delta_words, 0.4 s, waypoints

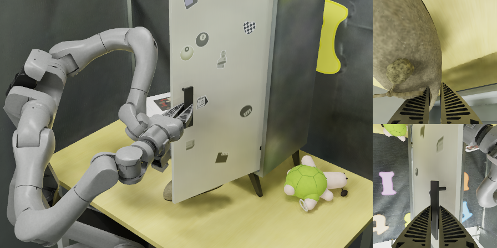R 1 897 1541, 44 -1 90, -90 1 44, 16. L 72 1288 1752, 69 69 21, -26 -4 97, 25. Camera 1419, 0 53 85, 100 0 0

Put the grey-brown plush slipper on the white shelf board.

R right 3 down 3 near 2 cw 1 close 5 L right 62 up 114 away 38 tipaway 2 close 25
